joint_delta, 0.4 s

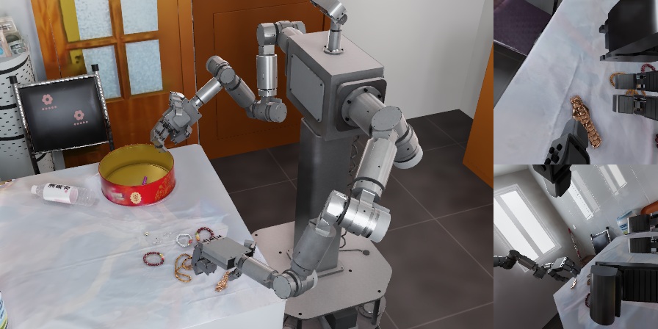R joints -86 107 -120 133 154 87 104, 491 -168 270, 26 94 23, -42 -11 90, 95, tips -59 -42 149, -89 -149 147, -65 -170 144, -5 -90 64. L joints -147 -48 -133 -56 -55 -72 -2, 491 327 55, 2 1 -100, 77 -64 0, 52, tips -58 80 131, -65 136 125, -44 166 129, -11 105 32. Torso joints 14. Base. Camera 821 1498 1271, -28 -78 -56, -94 34 0

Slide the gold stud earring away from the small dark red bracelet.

R500500500500500500500504t500500500i501501500m500500500r500500500 L495502501495500502500504t500500500i500500500m500500500r500500500 B502500500
